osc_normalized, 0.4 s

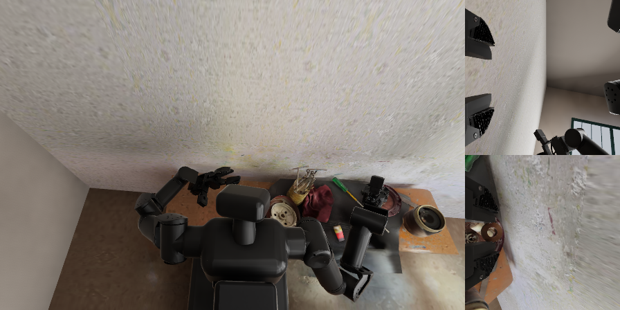R 338 -672 250, 64 -58 -51, -47 -81 34, 24. L 350 31 337, -1 -80 60, -17 -59 -79, 46. Camera -175 32 1387, 51 1 -86, 2 -100 0

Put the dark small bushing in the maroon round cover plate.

[0.004, -0.516, -0.440, 0.343, -0.069, -0.596, 1.00, 0.000, 0.000, 0.000, 0.000, 0.000, 0.000, -0.11]
